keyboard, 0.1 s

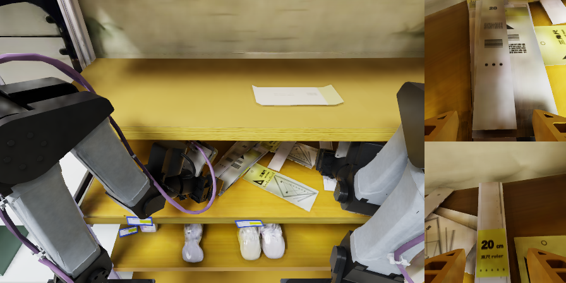R 327 471 484, 21 41 89, 97 0 -23, 45. L -14 498 439, 57 51 64, 76 -3 -65, 55. Camera 526, -1 65 76, 100 1 0

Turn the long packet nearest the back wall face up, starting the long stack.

R> f1 s1
